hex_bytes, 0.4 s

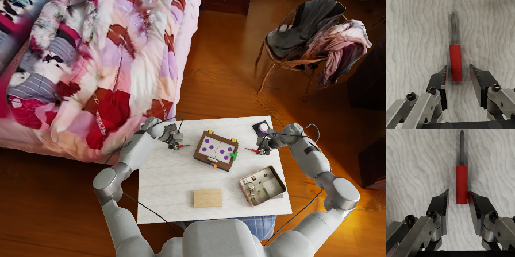R 360 1348 511, -30 95 7, 28 1 96, 25. L -97 1347 543, 30 95 4, 15 0 -99, 25. Camera 1391, -1 90 44, 100 1 0

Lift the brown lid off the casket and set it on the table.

8B48085E57F38067FDBD88AF7F25DF807805803BD2
